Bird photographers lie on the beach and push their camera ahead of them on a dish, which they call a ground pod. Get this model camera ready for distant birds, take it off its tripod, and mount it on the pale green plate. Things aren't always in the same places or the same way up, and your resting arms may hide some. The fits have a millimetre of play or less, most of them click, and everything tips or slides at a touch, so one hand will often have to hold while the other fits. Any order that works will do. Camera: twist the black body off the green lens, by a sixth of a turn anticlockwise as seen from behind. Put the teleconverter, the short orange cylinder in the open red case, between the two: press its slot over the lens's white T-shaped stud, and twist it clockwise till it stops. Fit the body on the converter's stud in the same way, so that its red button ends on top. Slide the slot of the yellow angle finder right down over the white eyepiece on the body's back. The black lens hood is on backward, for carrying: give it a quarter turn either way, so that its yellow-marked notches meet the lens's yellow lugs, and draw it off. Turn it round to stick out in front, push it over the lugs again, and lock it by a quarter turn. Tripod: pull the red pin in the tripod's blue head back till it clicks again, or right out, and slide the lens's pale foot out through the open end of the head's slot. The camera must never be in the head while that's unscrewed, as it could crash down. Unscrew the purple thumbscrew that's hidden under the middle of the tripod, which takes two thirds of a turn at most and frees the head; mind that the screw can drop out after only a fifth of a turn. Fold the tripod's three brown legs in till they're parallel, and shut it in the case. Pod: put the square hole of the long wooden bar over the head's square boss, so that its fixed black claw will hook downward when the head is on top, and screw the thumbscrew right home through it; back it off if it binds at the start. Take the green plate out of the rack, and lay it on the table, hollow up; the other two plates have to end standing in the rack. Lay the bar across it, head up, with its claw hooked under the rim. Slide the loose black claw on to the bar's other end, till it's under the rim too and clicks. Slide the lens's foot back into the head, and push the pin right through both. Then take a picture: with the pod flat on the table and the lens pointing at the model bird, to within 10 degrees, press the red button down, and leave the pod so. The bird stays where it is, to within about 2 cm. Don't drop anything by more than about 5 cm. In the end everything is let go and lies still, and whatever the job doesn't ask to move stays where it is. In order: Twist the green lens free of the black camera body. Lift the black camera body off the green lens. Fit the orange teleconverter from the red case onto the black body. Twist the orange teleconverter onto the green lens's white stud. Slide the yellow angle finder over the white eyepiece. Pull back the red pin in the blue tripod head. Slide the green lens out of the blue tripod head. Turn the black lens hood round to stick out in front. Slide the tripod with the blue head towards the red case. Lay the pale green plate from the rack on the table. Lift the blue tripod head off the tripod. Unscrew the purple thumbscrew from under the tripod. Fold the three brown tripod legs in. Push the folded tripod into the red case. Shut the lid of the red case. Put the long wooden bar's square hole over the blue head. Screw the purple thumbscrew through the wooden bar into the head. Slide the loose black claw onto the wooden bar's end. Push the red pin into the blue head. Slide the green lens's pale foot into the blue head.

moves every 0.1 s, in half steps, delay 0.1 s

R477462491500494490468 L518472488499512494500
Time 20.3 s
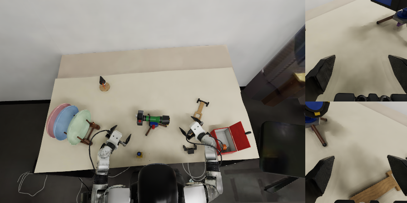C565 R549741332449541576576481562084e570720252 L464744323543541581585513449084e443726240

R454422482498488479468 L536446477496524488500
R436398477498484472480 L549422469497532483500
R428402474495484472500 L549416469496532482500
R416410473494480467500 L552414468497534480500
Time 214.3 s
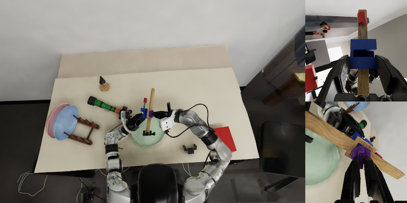C565 R503702330416545531490431572007e571689281 L492706332573446542450416479041e456721273

R499496502430534526494
R499496502432536527494
R499496502432536527494e491508506
R499496502433536526494
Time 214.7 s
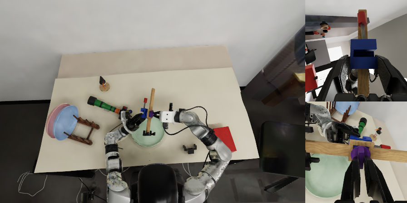C565 R503702330416545530515466593007e571690281 L492707332573446542450416479041e456721273

R499494504433536526494
R500496503431534525494
R500496503431534525494
R500496503433534526494
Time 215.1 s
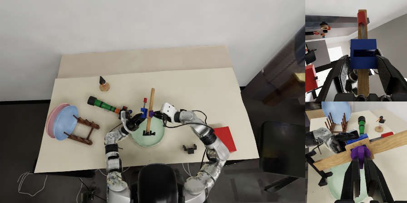C565 R503702329415544528536510593007e569691283 L492707332573446542450416479041e456721273

R500496503457524516494
R500494503481512506494
R502496504
R501496506
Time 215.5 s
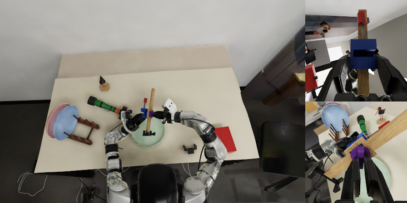C565 R503702329415544528543530585007e568691284 L492707332573446542450416479041e456721273

R501496506
R501496506
R501496506
R501496506
R501496506
R499496504
R500496503
R502496504
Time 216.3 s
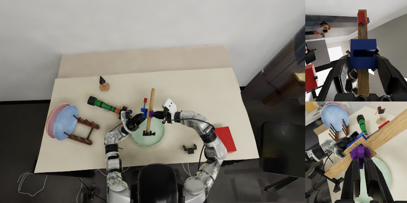C565 R503702329415544528544530585007e568691284 L492707332573446542450416479041e456721273

R502496504
R502496504503502500518
R500496503503502500518
R500496503502500501513
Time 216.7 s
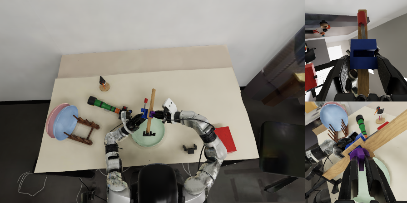C565 R503702330416545530546529584022e568691284 L493707331574446540449416481041e456721273

R497496498 L495500507
R498496496 L495500507
R497496498 L497500505
L498502503
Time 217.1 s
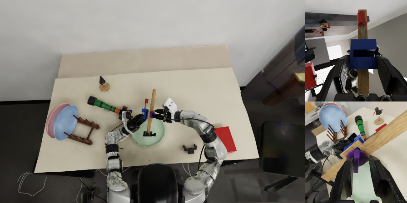C565 R503702330415544530545529584024e568691284 L493707331574446540449416480041e457721273

R506496495 L498502503
R513494495
R517492493
R513494495 L496502502
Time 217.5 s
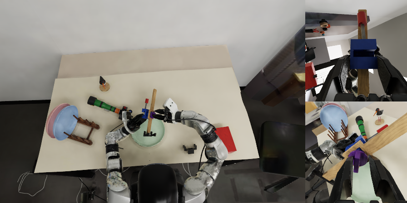C565 R504701330415544530544528585024e568691283 L493706331574446540450416480041e457721273

R513496495 L496502502
R515496493
R517496493
R516496492
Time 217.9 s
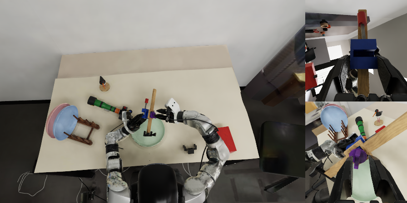C565 R506700329415544530545528585024e570690282 L493707332574446541450416480041e457721273

R512498494523488492500
R508500496549476483500
R507504505570470474500
R503506502574466472500
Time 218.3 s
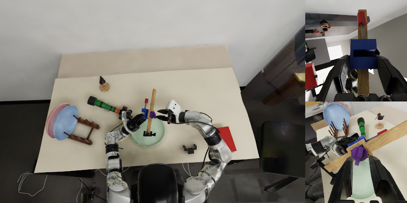C565 R507699328414543529535506594024e572690280 L493707332574446541450416480041e457721273

R503504502575464470500
R506504502577464471500
R506504502577466471500
R506506502576466473500
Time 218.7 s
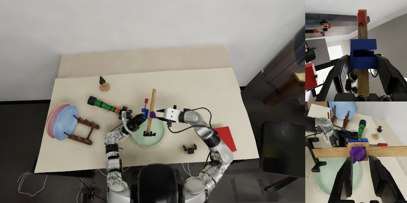C565 R507698328414543529511460591024e573690279 L493707332574446541450416480041e457721273

R505504503574466472500
R507506505574466472500
R505506503574464472500
R506506502574464472500
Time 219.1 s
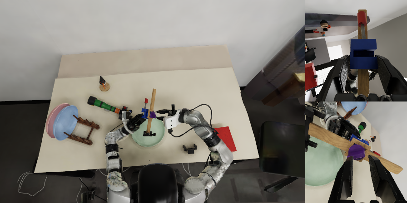C565 R507698328415543529484425564024e572691279 L493707332574446541450416480041e457721273

R506506502574464472500
R506504502576464473500
R505502503575464474500
R505502503575466474500
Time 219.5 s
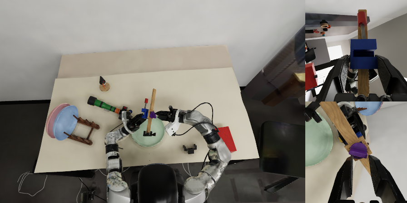C565 R507699328415544529460410519024e571691281 L493707332574446541450416480041e457721273

R503500502573466476500
R506502502573466473500
R506502502573466473500
R508502503573466473500e485506511
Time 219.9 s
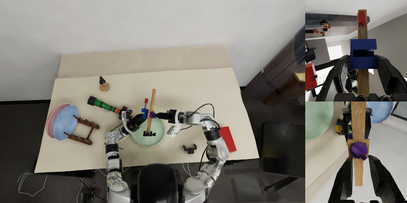C565 R507699328415544529448420469024e569691283 L493707332574446541450416480041e456721273

R505502503573464473500e487510508
R507500505575464474500
R513504506574468472500
R508500506576468473500
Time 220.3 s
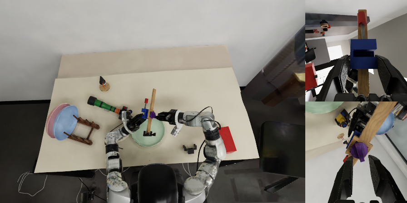C565 R507699328415544528451450428024e567691284 L493707332574446541450416480041e456721273

R505500506550480481500
R503500507526492491500
R500502503506498499500
hold
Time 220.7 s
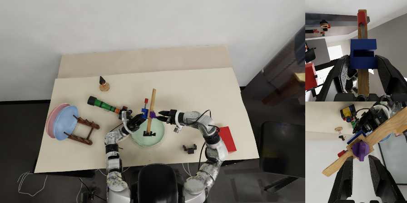C565 R507699328415544529455471416024e568691283 L493707332574446541450416480041e456721273

hold
hold
hold
hold
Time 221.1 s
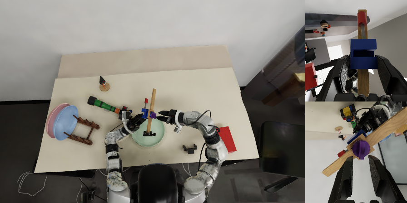C565 R507699328415544529455471415024e569692283 L493707332574446541450416480041e456721273

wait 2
R494502501
R489504502500502503500
R486506502
R484504501
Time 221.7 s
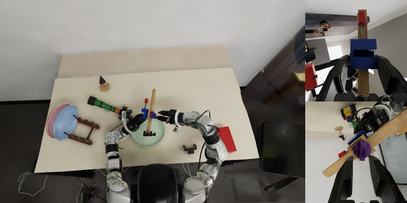C565 R506700329416544531454471416024e568692283 L493707332574446541450416480041e456721273

R482500502502502504500e503496500
R480502501e503496500
R485500497
R488496496
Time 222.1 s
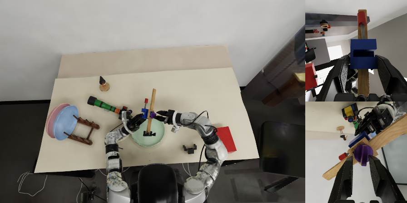C565 R504702329416543533453471417024e568692283 L493707332574446541450416480041e456721273

R493494495500498503476
R495494497500498503476
R495494497500498503489
R497494500499500502493
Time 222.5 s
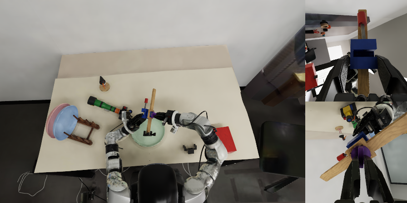C565 R504701329415543532454471416007e568692283 L493707332574446541450416480041e456721273

R497496500499500502494
R498496499499500502494
hold
hold
